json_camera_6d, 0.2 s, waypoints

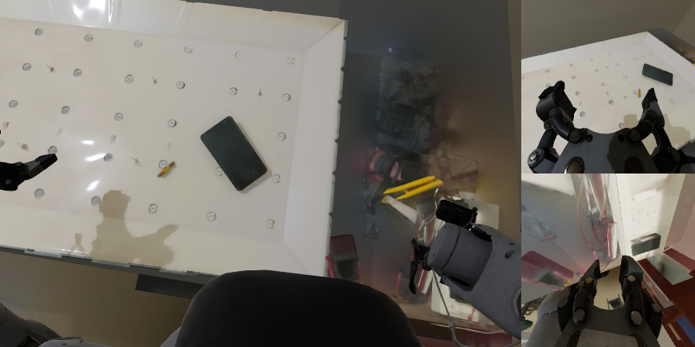R 383 203 745, 26 30 92, 86 36 -35, 36. L -403 -65 585, 48 -72 49, 87 47 -15, 121. Camera 879, 0 -27 -96
{"right": {"position": [0.383, 0.203, 0.745], "rotation": [0.432, -0.887, 0.165, 0.865, 0.356, -0.355], "gripper": 0.036}, "left": {"position": [-0.403, -0.065, 0.585], "rotation": [0.123, -0.501, -0.857, 0.867, 0.474, -0.152], "gripper": 0.121}}

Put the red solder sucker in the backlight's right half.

{"right": {"position": [0.387, 0.208, 0.752], "rotation": [0.434, -0.886, 0.164, 0.864, 0.358, -0.355], "gripper": 0.035}, "left": {"position": [-0.403, -0.065, 0.585], "rotation": [0.123, -0.501, -0.857, 0.867, 0.474, -0.152], "gripper": 0.121}}
